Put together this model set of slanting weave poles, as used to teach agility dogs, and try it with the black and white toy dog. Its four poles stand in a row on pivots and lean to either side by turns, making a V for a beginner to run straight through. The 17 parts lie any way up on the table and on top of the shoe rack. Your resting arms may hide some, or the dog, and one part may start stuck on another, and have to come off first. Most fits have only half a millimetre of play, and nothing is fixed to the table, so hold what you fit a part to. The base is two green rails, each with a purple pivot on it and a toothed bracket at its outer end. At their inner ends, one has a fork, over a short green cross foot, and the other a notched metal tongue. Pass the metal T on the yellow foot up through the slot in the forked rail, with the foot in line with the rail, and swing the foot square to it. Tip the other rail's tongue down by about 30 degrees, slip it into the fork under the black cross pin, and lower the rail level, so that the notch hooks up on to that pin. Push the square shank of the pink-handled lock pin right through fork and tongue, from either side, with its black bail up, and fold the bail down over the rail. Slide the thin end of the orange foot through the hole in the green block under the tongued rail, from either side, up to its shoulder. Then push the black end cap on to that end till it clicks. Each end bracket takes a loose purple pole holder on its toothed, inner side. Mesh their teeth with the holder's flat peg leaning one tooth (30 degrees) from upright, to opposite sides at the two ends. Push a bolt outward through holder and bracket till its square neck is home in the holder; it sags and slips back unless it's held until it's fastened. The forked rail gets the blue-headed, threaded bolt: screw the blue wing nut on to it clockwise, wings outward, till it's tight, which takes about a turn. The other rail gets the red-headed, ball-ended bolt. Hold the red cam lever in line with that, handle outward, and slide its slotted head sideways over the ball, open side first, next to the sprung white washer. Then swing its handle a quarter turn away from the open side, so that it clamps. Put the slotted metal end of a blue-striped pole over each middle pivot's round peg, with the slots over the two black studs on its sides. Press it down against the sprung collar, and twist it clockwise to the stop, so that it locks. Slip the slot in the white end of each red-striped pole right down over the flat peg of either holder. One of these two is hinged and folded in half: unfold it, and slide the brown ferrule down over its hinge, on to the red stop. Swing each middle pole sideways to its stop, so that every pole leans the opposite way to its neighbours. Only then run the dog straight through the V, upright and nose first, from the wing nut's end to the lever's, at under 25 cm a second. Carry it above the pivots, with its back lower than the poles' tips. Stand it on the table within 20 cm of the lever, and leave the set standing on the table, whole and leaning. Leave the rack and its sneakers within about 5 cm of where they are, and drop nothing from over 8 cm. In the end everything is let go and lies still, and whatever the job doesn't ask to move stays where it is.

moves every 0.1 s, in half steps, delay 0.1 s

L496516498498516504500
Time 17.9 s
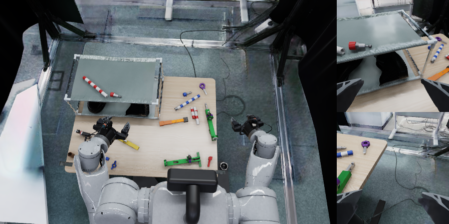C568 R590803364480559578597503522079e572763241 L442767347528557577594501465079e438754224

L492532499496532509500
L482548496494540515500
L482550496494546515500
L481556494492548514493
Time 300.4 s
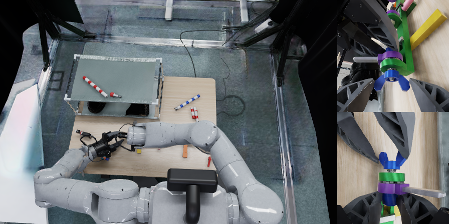C568 R449815342473592529508472596021e532715310 L438815343575536555495586450047e396722269

hold
L502498501501500498514
L502498501501500498512
L500500500500500500508
hold
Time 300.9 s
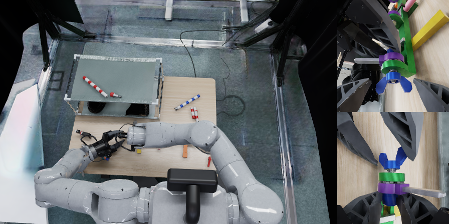C568 R449815342473592529508472596021e532715310 L439814343576535555496587450058e396722269

hold
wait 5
L487494490
L474488480
L461482479
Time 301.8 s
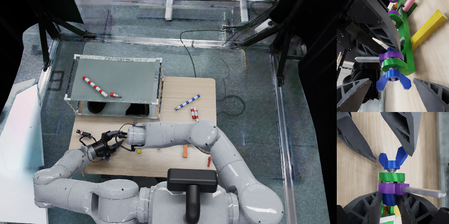C568 R449815342473592529508472596021e532715310 L436813341575535556496587450058e395720268

L459482480
L452480485
L447478488
L443476490501500503500
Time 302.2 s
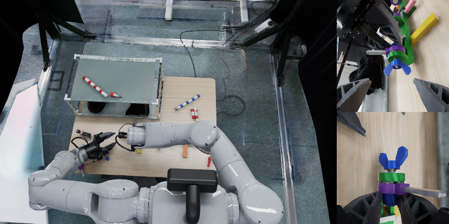C568 R449815342473592529508472596021e532715310 L427808338576535555496587450058e394717266

L440474491503502503500
L456480496513514510500
L471486501525524518500
L490490509533532523500
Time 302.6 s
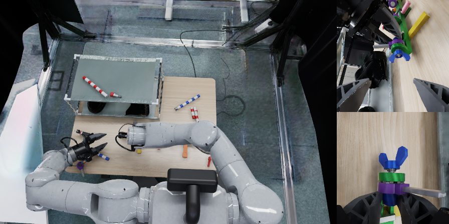C568 R449815342473592529508472596021e532715310 L418804336579536550485590459058e393716267

L500494511536538527500
L504492515539540526500
L504494515539538526500
L506496511539538526494
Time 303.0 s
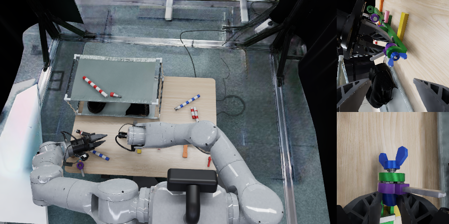C568 R449815342473592529508472596021e532715310 L419804337584540537460591493058e395718271

L507496509538540528494
L507496509538540528493
L507494509537540525500
L509494508537540525495
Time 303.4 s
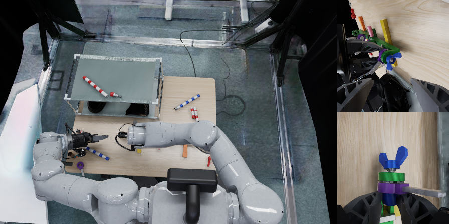C568 R449815342473592529508472596021e532715310 L419804338584549524445578531049e396717274

L511494509539540526500
L509494508539540526495
L510494507537540525500
L512494507537540525494
